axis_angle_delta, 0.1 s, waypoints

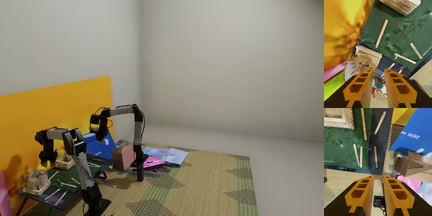R 284 -199 181, 26 -1 -97, 13 -99 4, 17. L 405 200 158, 23 -10 -97, -84 -52 -15, 21. Camera -665 1167 855, 30 -92 -25, -95 -31 0

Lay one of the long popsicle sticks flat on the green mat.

right position: 1.0 4.7 -2.6; rotation: -0.47 -0.34 -0.82 1.1; gripper: 1.6
left position: 2.1 -2.6 -1.5; rotation: 0.23 0.03 -0.97 10.3; gripper: 2.0
